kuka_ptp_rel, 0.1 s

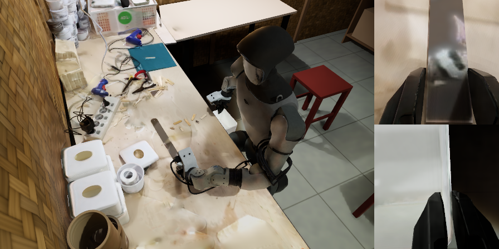R joints 38 -9 -30 -8 -12 24 52, -34 -312 -62, 25 1 -97, 2 -100 -1, 6. L joints -35 18 -23 12 10 20 -63, 269 -27 9, 7 -80 -59, -100 -9 0, 32. Camera 465 513 855, -25 -64 -73, -93 37 0

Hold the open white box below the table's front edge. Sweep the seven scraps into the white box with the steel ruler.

R: GRIP(0.0)
L: PTP_REL {A1 1.88, A2 0.42, A3 -0.68, A4 -3.39, A5 0.69, A6 1.77, A7 0.20}
L: GRIP(0.0)
